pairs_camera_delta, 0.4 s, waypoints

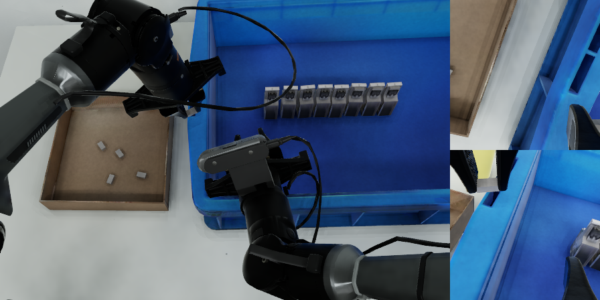R 38 -14 632, -7 -66 75, 94 -29 -16, 28. L -56 -67 651, 19 28 94, 91 -42 -6, 15. Camera 715, -6 -45 -89

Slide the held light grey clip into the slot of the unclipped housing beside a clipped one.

R: position x=-24 y=-11 z=-6 rotation rx=+2.2 ry=+1.2 rz=-2.1 grip=+1 | L: position x=+36 y=-5 z=-20 rotation rx=+3.7 ry=+5.0 rz=+4.7 grip=-3
